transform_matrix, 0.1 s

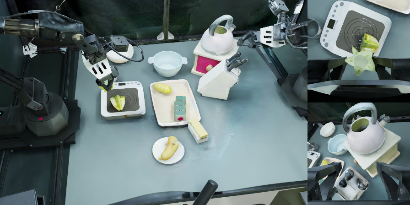R 104 -218 198, 65 51 -57, 34 -86 -37, 62. L 41 267 137, 10 -24 -97, -94 -35 -1, 43. Camera -663 212 786, 67 -10 -73, -14 -99 0
right matrix: 0.678 0.344 0.649 0.104 -0.048 -0.861 0.506 -0.218 0.733 -0.374 -0.568 0.198; gripper: 0.062
left matrix: 0.338 -0.936 0.101 0.041 -0.905 -0.352 -0.239 0.267 0.259 -0.010 -0.966 0.137; gripper: 0.043

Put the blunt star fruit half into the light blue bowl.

right matrix: 0.678 0.345 0.649 0.104 -0.047 -0.861 0.507 -0.218 0.734 -0.374 -0.567 0.198
left matrix: 0.384 -0.916 0.120 0.084 -0.884 -0.402 -0.240 0.212 0.268 -0.014 -0.963 0.154; gripper: 0.000
